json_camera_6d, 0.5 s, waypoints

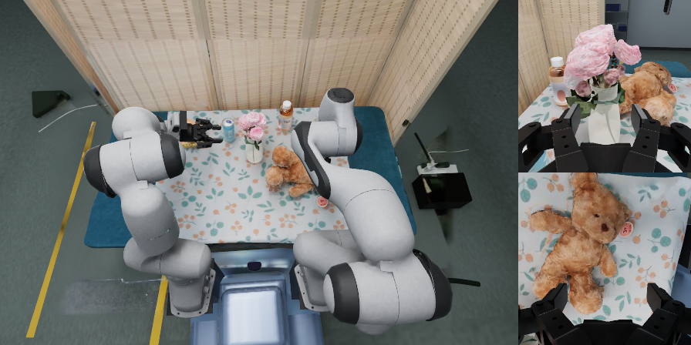R 215 -52 1040, 1 46 89, 6 89 -46, 85. L -168 -160 1192, 95 0 31, 16 87 -47, 55. Camera 1200, -1 -48 -88
{"right": {"position": [0.215, -0.052, 1.040], "rotation": [0.998, -0.054, 0.015, 0.055, 0.886, -0.460], "gripper": 0.085}, "left": {"position": [-0.168, -0.160, 1.192], "rotation": [0.269, -0.498, -0.824, 0.155, 0.867, -0.473], "gripper": 0.055}}

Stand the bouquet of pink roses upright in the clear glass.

{"right": {"position": [0.215, -0.051, 1.040], "rotation": [0.998, -0.054, 0.015, 0.055, 0.886, -0.460], "gripper": 0.085}, "left": {"position": [-0.168, -0.161, 1.193], "rotation": [0.268, -0.490, -0.830, 0.156, 0.872, -0.465], "gripper": 0.055}}
